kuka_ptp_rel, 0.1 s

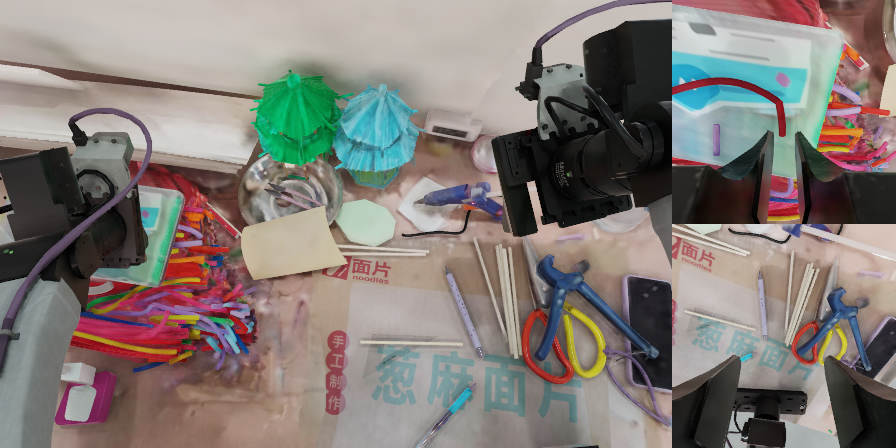R joints -7 86 97 -79 -5 -9, 290 -256 254, 39 4 -92, 6 -100 -2, 69. L joints 2 94 73 -32 10 12, 408 224 137, 60 -15 -79, -22 -97 1, 17. Camera 86 17 798, 40 -8 -91, -20 -98 0

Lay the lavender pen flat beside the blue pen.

R: PTP_REL {A1 1.54, A2 0.91, A3 -4.97, A4 3.06, A5 0.55, A6 0.80}
R: GRIP(49.9)
L: PTP_REL {A1 0.09, A2 -0.05, A3 0.21, A4 -0.26, A5 0.13, A6 0.07}
L: GRIP(17.6)
